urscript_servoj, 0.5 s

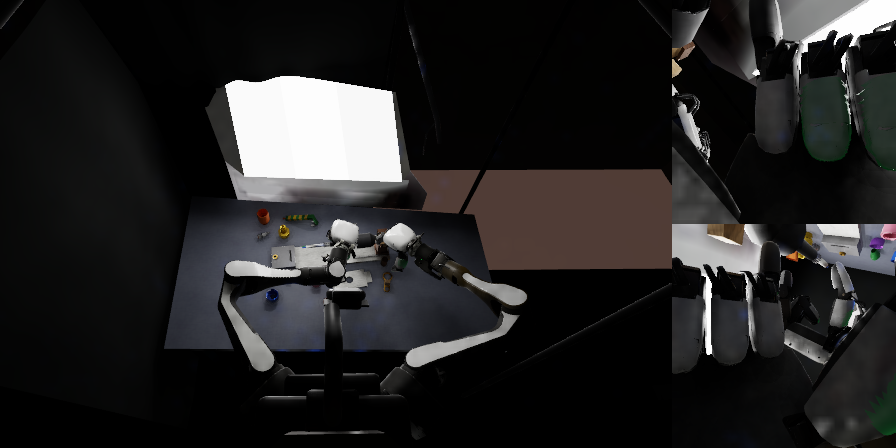R joints -36 -48 62 -25 27 -33, 448 -171 120, -11 56 -82, -86 -47 -21, 90, tips 25 133 71, 28 16 79, 19 75 5, 35 73 -7, 50 72 -24. L joints 19 -90 58 100 66 -26, 486 -14 128, 29 -42 -86, 93 -9 36, 63, tips 36 -123 67, 38 -35 71, 19 -76 8, 34 -74 -5, 46 -74 -24. Camera -182 24 1294, 54 -1 -84, 0 -100 1
servoj([-0.6285, -0.8388, 1.0796, -0.4386, 0.4687, -0.5680]) # right
rq_move(12) # right
set_thumb([0.025, 0.133, 0.071]) # right
set_index([0.028, 0.016, 0.079]) # right
set_middle([0.019, 0.075, 0.005]) # right
set_ring([0.035, 0.073, -0.007]) # right
set_little([0.050, 0.072, -0.024]) # right
servoj([0.3292, -1.5791, 1.0198, 1.7395, 1.1599, -0.4584]) # left
rq_move(85) # left
set_thumb([0.036, -0.123, 0.067]) # left
set_index([0.038, -0.035, 0.071]) # left
set_middle([0.019, -0.076, 0.008]) # left
set_ring([0.034, -0.074, -0.005]) # left
set_little([0.046, -0.074, -0.024]) # left

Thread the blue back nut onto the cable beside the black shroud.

rq_move(1) # right
set_thumb([0.025, 0.132, 0.071]) # right
servoj([0.3691, -1.4281, 0.8203, 1.7248, 1.2121, -0.2457]) # left
rq_move(87) # left
set_thumb([0.036, -0.122, 0.067]) # left
